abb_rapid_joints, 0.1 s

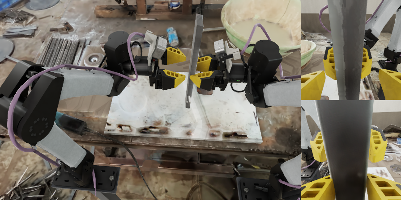R joints 18 89 36 55 -72 2, 268 -35 238, -1 100 1, 100 1 0, 37. L joints -25 87 41 45 67 -2, 263 2 259, -2 -100 0, -100 2 3, 71. Camera -163 18 703, 57 11 -82, 10 -99 -7
T_ROB_R: MoveAbsJ [18.4,88.7,35.9,54.6,-72.0,2.1], vmax, fine, tool0;
T_ROB_R: g_MoveTo 37.4;
T_ROB_L: MoveAbsJ [-24.7,86.6,41.2,45.5,66.5,-1.5], vmax, fine, tool0;
T_ROB_L: g_MoveTo 71.1;

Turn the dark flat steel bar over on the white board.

T_ROB_R: g_MoveTo 0.0;
T_ROB_L: MoveAbsJ [-26.6,87.1,43.8,43.9,63.6,-0.9], vmax, fine, tool0;
T_ROB_L: g_MoveTo 71.6;
